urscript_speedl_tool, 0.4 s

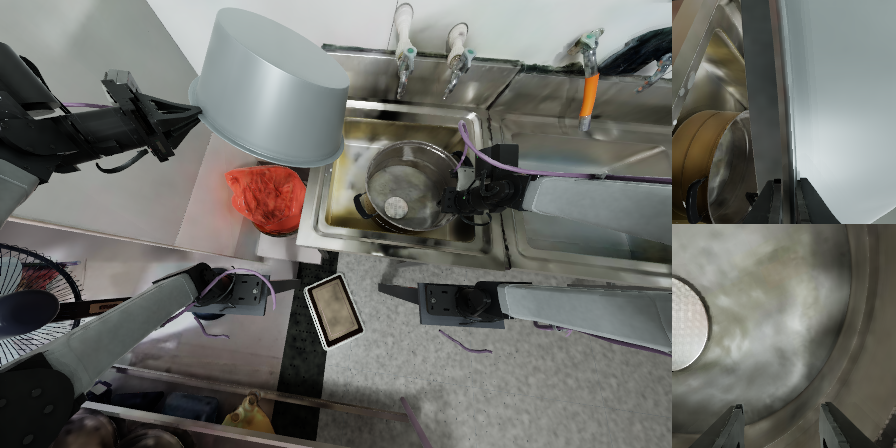R 329 536 214, 0 96 28, 99 3 -11, 31. L -256 269 282, 69 34 64, 28 -94 20, 4. Camera 542, -1 96 27, 100 1 0

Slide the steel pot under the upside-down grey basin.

speedl(in_tool([0.003, 0.001, 0.000, 0.01, 0.02, 0.01]), a=5) # right
rq_move(167) # right
speedl(in_tool([0.000, 0.000, 0.000, 0.00, 0.00, 0.00]), a=5) # left
rq_move(255) # left
